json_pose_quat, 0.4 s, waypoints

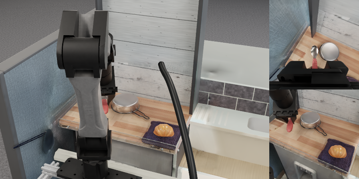R 261 102 57, 49 25 -84, 46 -89 1, 19. Camera -602 -344 647, 81 32 -49, 37 -93 0
{"arm": {"position": [0.261, 0.102, 0.057], "rotation": [0.064, -0.930, -0.229, -0.279], "gripper": 0.019}}

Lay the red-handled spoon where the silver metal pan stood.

{"arm": {"position": [0.228, 0.062, 0.031], "rotation": [0.108, -0.890, -0.349, -0.273], "gripper": 0.015}}
